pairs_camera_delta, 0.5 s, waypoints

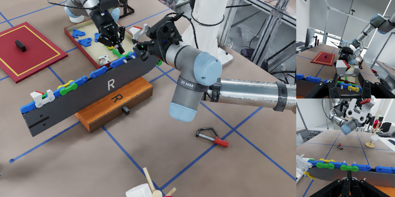R -103 -185 1095, 51 86 4, -72 45 -52, 0. L -19 -205 935, -56 -44 71, 75 -63 20, 64. Camera 904, 7 -66 -75

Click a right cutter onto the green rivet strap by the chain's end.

R: position x=-1 y=+6 z=+8 rotation rx=+2.4 ry=+2.7 rz=+0.6 grip=-1 | L: position x=-28 y=+46 z=+81 rotation rx=-15.5 ry=-2.5 rz=+0.0 grip=-40
